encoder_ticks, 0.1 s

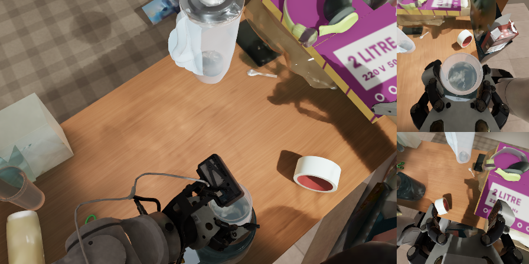R joints -15 34 34 -117 21 -25 45, 355 -444 257, 73 33 -60, 40 -92 -2, 120. L joints 144 51 -156 -120 -12 -13 -13, 312 -89 222, 2 -86 -51, -100 -4 1, 82. Camera 205 45 847, 37 -21 -90, -50 -87 0
1878,2439,2434,718,2285,1760,2560,120,3683,2632,272,680,1911,1897,1901,82

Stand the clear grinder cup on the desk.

1878,2439,2434,718,2285,1760,2560,120,3634,2630,269,687,1872,1880,1888,41
